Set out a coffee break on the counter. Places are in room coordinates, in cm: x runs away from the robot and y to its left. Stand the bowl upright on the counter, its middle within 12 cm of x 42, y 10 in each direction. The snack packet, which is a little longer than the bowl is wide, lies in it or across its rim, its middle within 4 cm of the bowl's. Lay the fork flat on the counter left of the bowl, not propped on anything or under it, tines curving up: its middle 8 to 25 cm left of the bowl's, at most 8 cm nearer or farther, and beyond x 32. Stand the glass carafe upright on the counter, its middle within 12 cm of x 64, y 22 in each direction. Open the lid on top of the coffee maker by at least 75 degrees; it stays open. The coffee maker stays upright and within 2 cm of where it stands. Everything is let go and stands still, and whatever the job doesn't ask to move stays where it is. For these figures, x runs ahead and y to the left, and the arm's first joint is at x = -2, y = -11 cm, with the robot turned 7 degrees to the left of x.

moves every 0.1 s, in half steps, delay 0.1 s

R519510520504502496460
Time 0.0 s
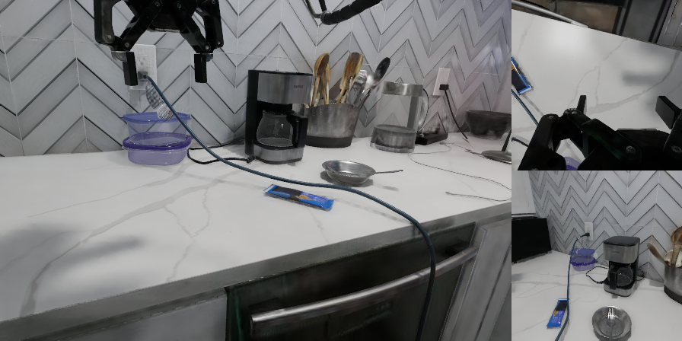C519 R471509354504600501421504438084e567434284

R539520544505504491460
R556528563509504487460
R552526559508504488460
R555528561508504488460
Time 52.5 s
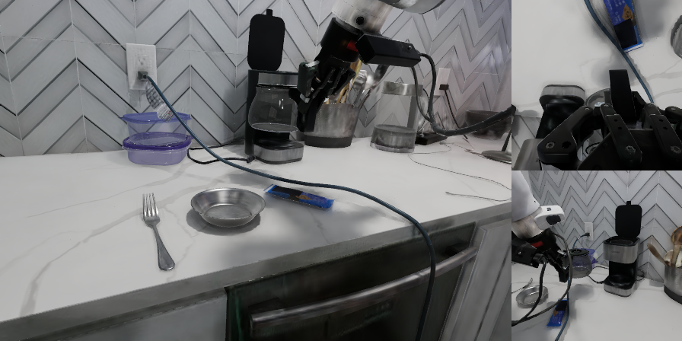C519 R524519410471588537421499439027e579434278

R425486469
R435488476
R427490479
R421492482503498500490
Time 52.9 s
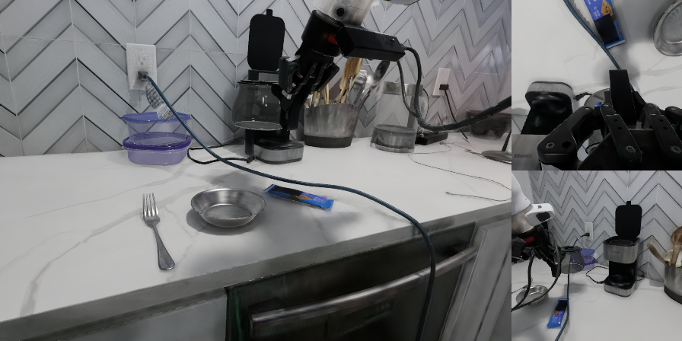C519 R514518406471589536421500438027e578434276

R409494484
R419494491
R414494497
R407496501503498503490
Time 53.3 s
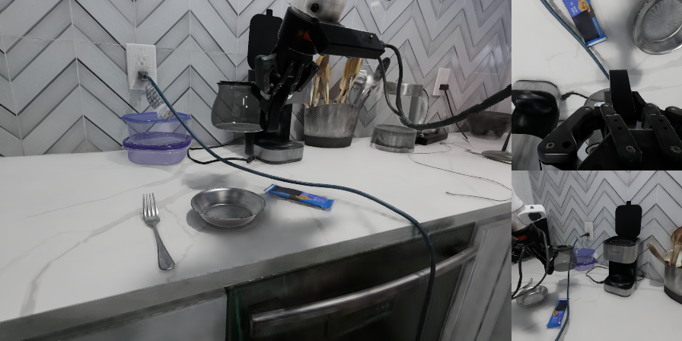C519 R504518400472589535422500438027e576434275

R395496504
R407496510504496504490
R401498510504496504490
R398498507504498504490
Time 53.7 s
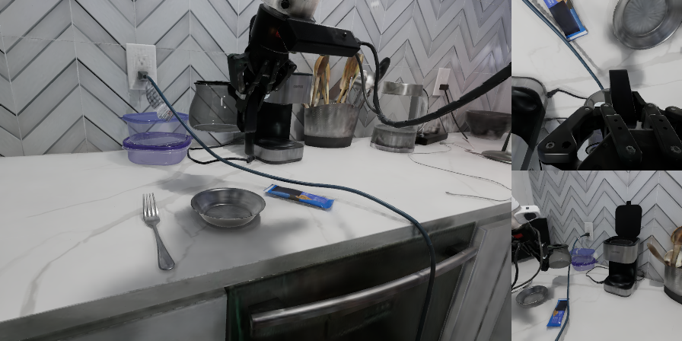C519 R493519397472589535423500437027e573434277

R390498505504498504490
R401498507504498504490
R397500506504496504490
R394504506503496506490
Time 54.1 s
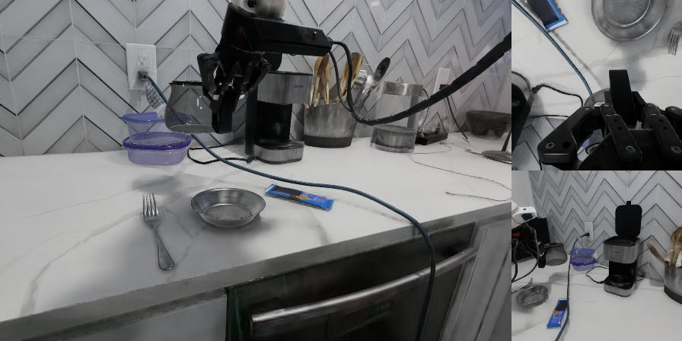C519 R481519394472589535423501436027e570434281

R385506503503496506490
R400504506503498506490
R398514504503498506490
R395522504502498507490
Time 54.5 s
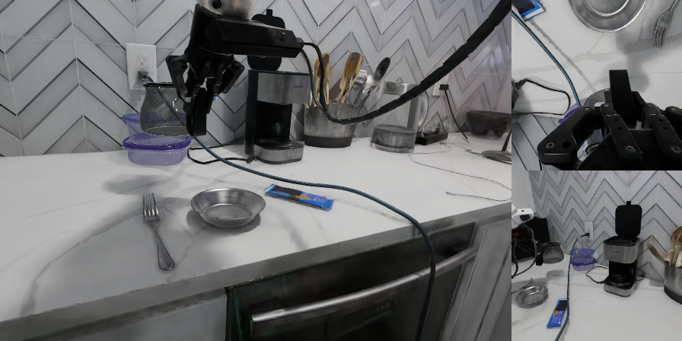C519 R470521392472589535424502435027e566434285

R390532502502498507490
R403528505502498507490
R403536505502498507490
R403542505502498507490
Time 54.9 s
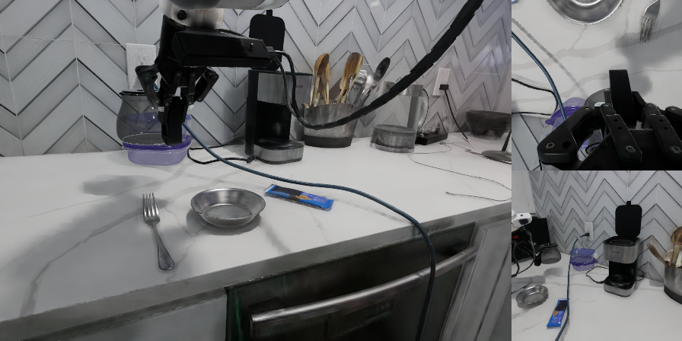C519 R459526390472589536424502435027e561435291

R397550503502498507490
R410544504499498507490
R414554502498498509490
R420560505498498509490
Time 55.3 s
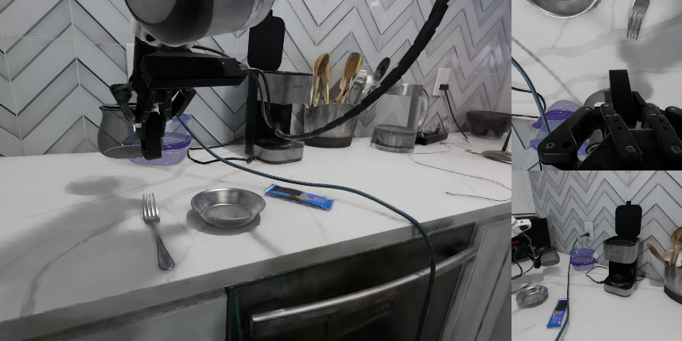C519 R450533388473589536424503435027e556437299

R424564503500498508490
R428560502500498508490
R442554501498498509490
R455544505498498509490
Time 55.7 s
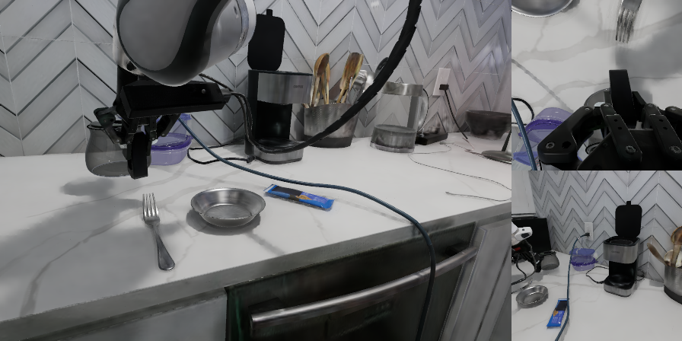C519 R445543387473589536424503435027e552439305

R465536509500498508490
R469528510500498508490
R472522507500498508490
R472516504499498507490
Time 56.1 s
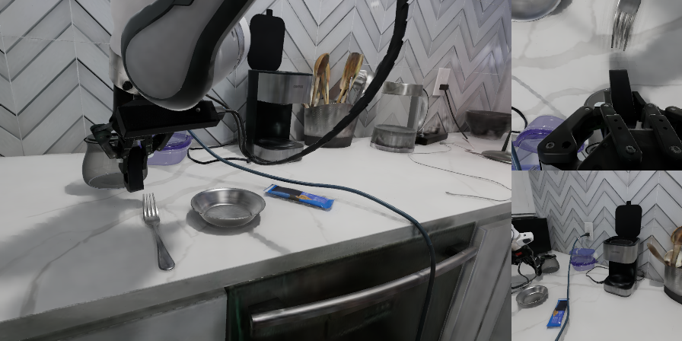C519 R444548387472589536424502435027e550441309

R473514505500498506490
R475514504502498507490
R473516505502498507490
R473516505500498508490
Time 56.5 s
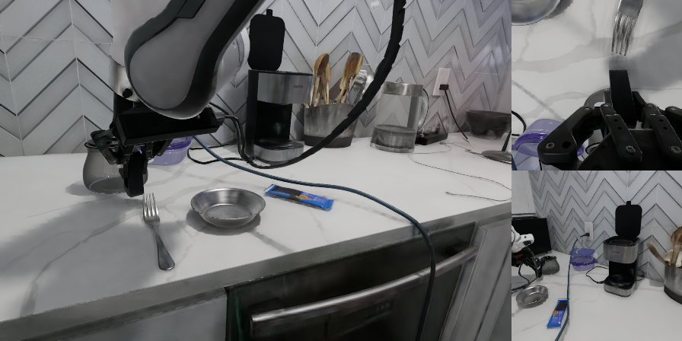C519 R443550388473589536424503435027e549441310

R475514504499496507490
R475508504499496507490
R476506502499498507490
R477506501499498507490
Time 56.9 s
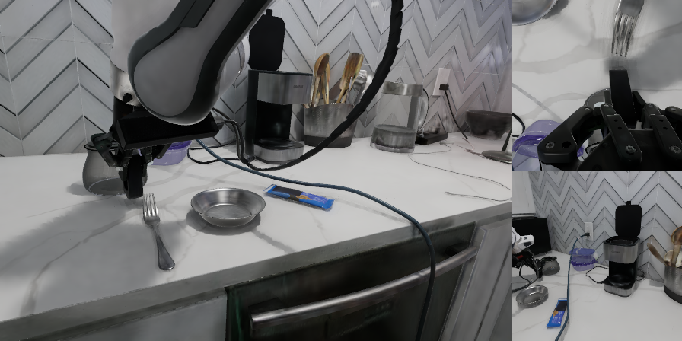C519 R443551388472589536424502435027e549442311

R477506501499498507521
R479506502499498504521
R485504502500498503521
R490504502500498500514
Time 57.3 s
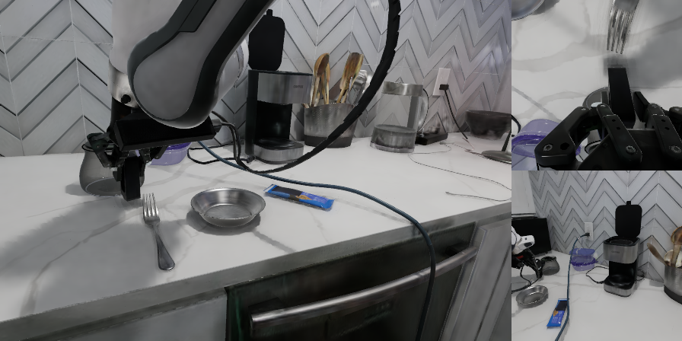C519 R440551388469588536424500435042e548442312

R499506499499500499506
R503508500
R504506498
R504504498
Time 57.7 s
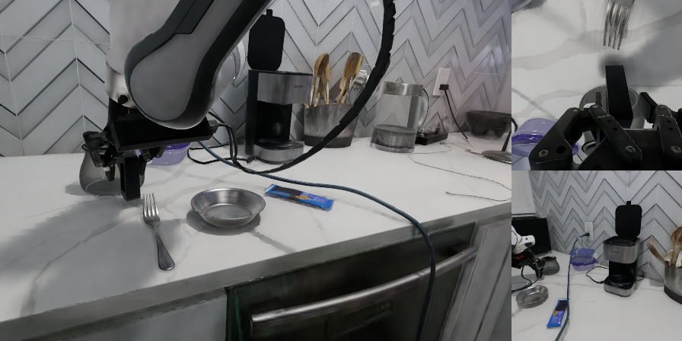C519 R440552388469588536424500435048e548443312

R504500498
hold
hold
hold
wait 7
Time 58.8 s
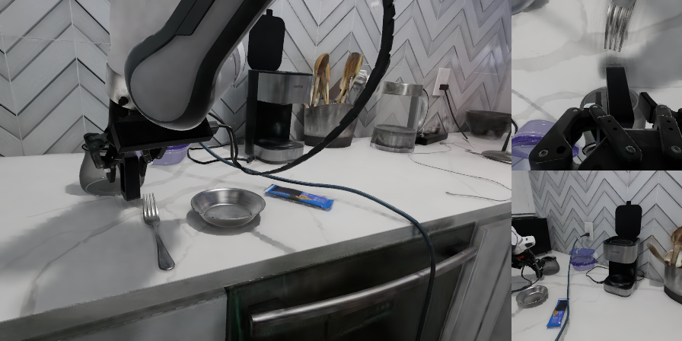C519 R440552388469588536424500435048e548443313

hold
hold
hold
hold
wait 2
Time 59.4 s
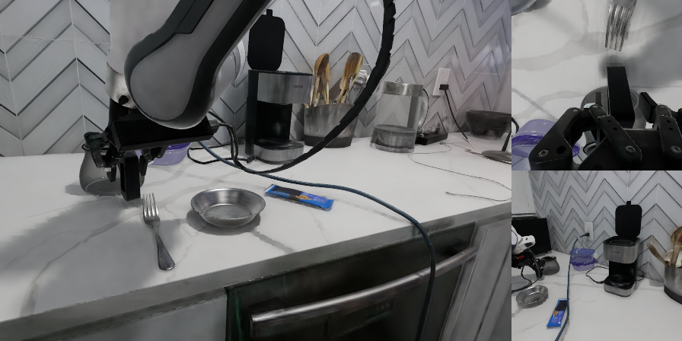C519 R440552388470588536424500435048e548442312

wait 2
R516460480
R534416463
R559406454498494496510
R584412453498490490510
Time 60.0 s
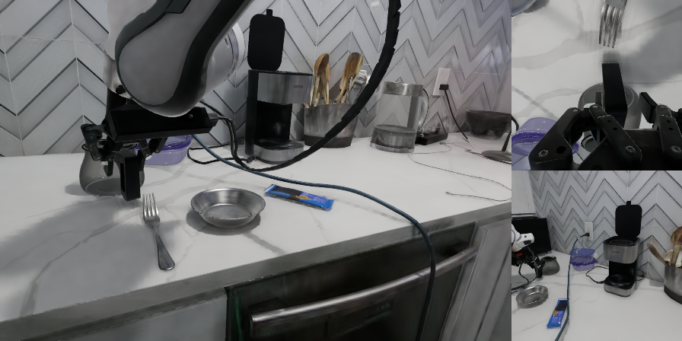C519 R441544385469589533424498435050e551440307

R603434456498488487508
R589460468498490490500
R593484485498488490500
R599502502497488489500
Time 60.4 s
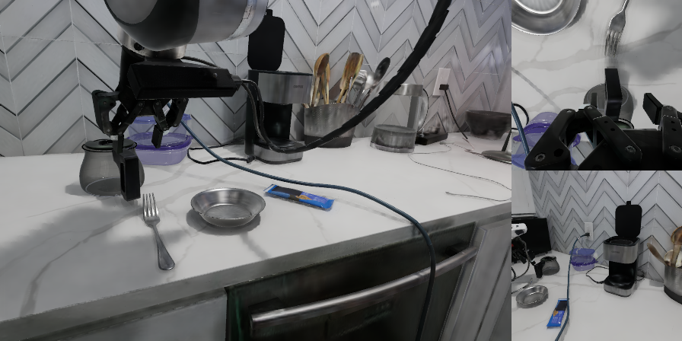C519 R452535378472591529428500431058e558436294

R610512514495486487500
R590510517497490489500
R589512519495490490500
R587514520495488490500
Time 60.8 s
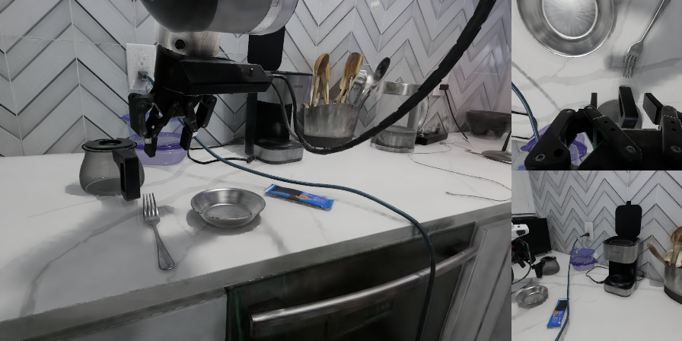C519 R465537379476594524431501427058e562435290

R597520524495488490500
R582516523497490492500
R584516523497490492500
R587518523495488490500
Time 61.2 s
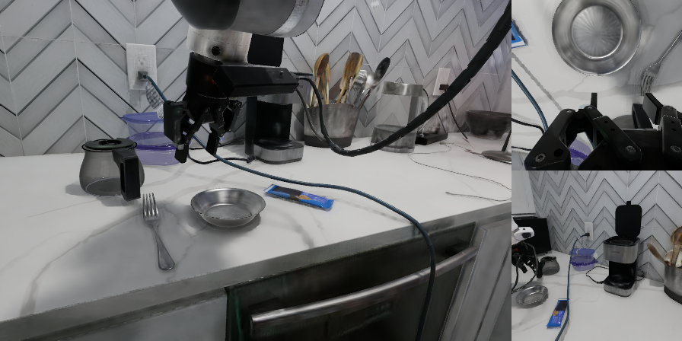C519 R476540382479596519435501424058e565434288

R599520526495488490500
R583516525497490492500
R586516525497490492500
R589516525495488490500
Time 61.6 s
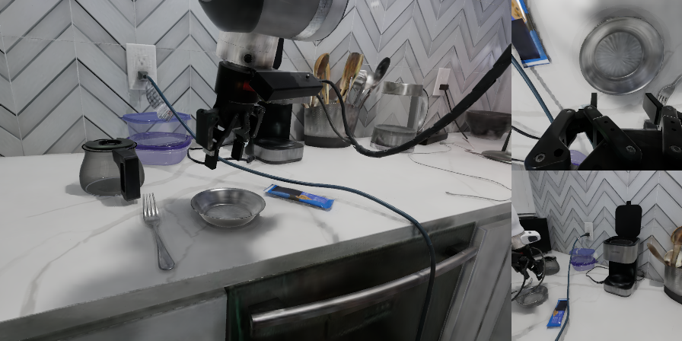C519 R488543384483598515439502420058e567434288

R597520527495488490500
R582516526497490492500
R583518528497490492500
R586520528495488490500
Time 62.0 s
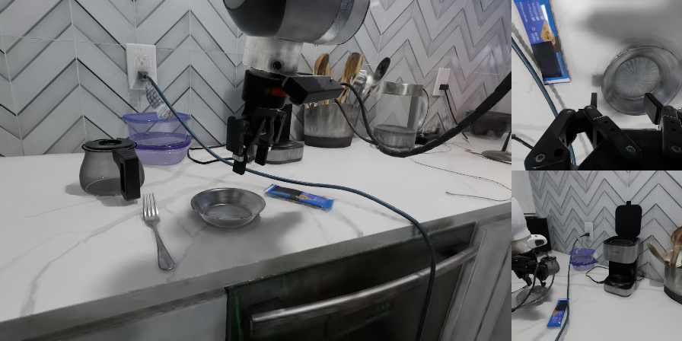C519 R500545387487599510444501417058e568434288

R596522531494488489500
R583520531497490492500
R585524535497490489500
R584528536497488489500
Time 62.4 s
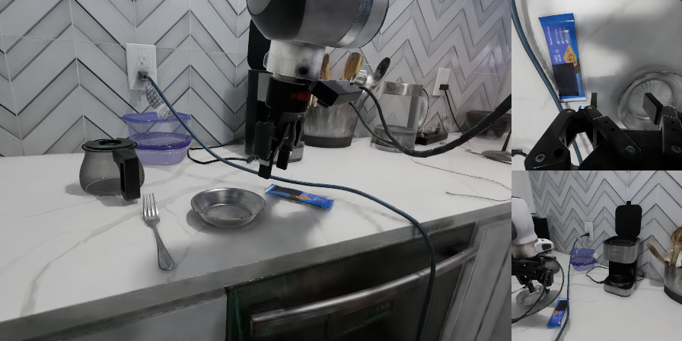C519 R511548389490599505448499415058e569434289

R585530538497488486500
R581530539498488487500
R562524536500492489500
R551522533500492492500
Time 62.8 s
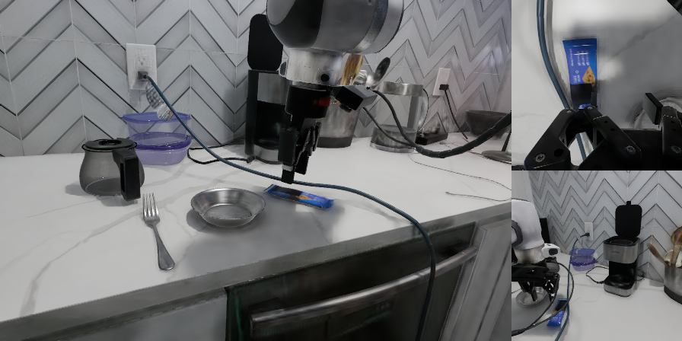C519 R521551392494600502452499413058e570434291

R545518531500492492500
R544516532500494492500
R541514532500494492500
R538514532500494492500
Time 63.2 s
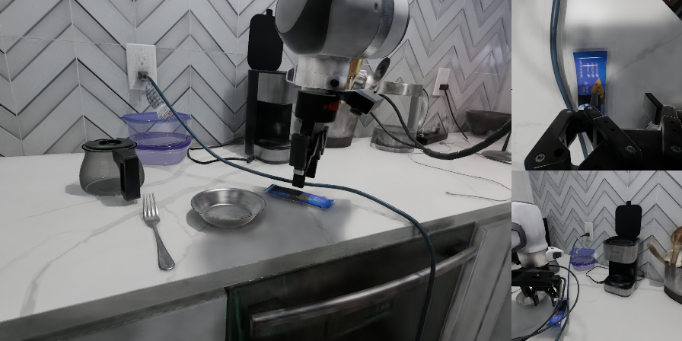C519 R525552392496600500454498411058e569434292

R535512533501494493500
R534512534501496493500
R534510534501496493500
R531510534501496493500
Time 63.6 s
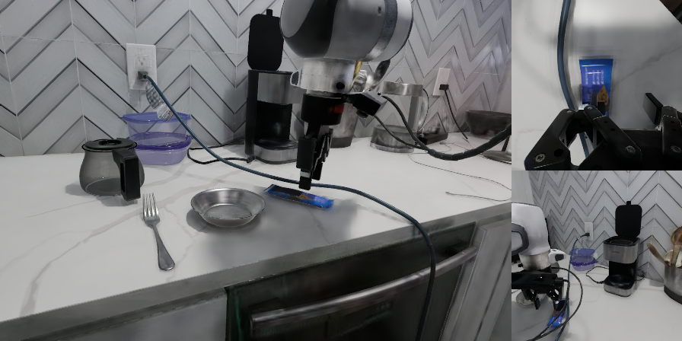C519 R528553393497600499455498411058e569434293

R525508531501496493500
R521506530501498493500
R520506529503498494500
R517506529503498494500
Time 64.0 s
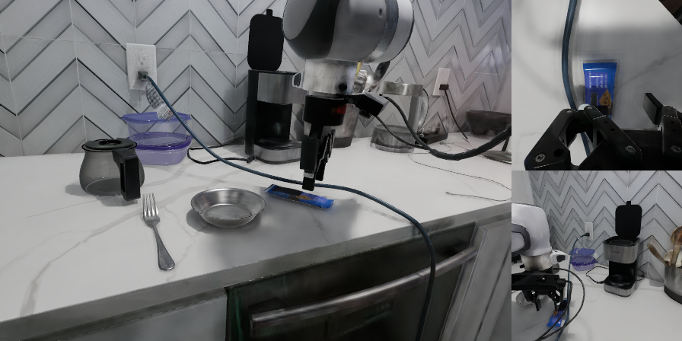C519 R529554393497600499455498411058e569434294

R518506528503498494500
R515506525
R508504518
R503504511
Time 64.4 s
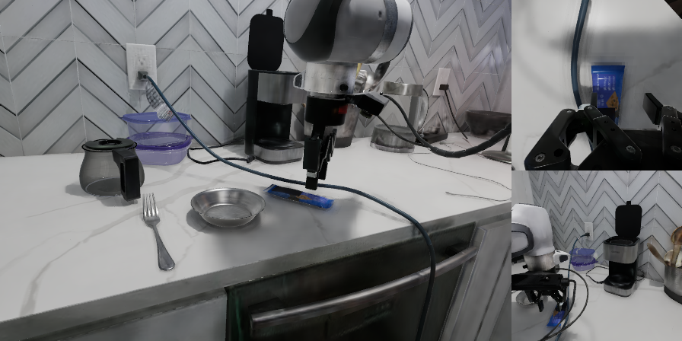C519 R532554396500600499456499410058e569434296

R499500504
hold
hold
hold
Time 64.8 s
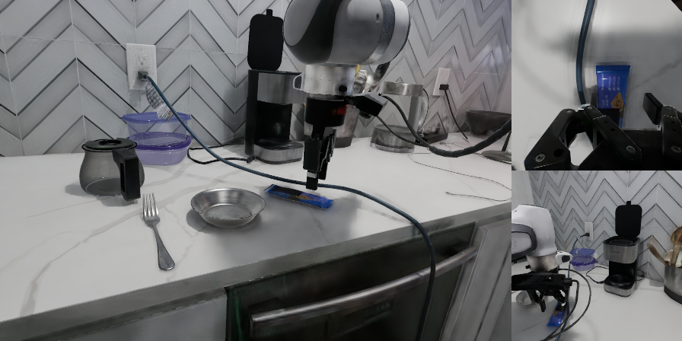C519 R532554397500600499456500410058e568435297

hold
hold
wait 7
R498502496
R498504496
